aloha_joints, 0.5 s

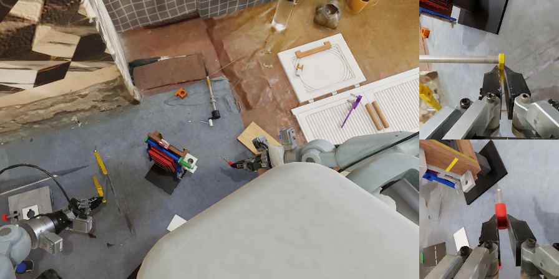R joints -78 22 -20 106 88 0 -5, 248 -169 155, 43 59 -68, 8 -78 -62, 11. L joints 30 -25 45 -76 34 -43 8, 376 258 152, 14 -68 -72, -57 54 -62, 5. Camera 98 18 1202, 25 -15 -96, -52 -85 0
[0.518, -0.436, 0.791, -1.331, 0.591, -0.752, 0.133, 0.05, -1.365, 0.391, -0.342, 1.856, 1.541, 0.009, -0.081, 0.11]

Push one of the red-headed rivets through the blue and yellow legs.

[0.542, -0.416, 0.856, -1.346, 0.207, -0.780, 0.202, 0.00, -1.309, 0.543, -0.324, 1.638, 1.595, -0.147, -0.438, 0.00]
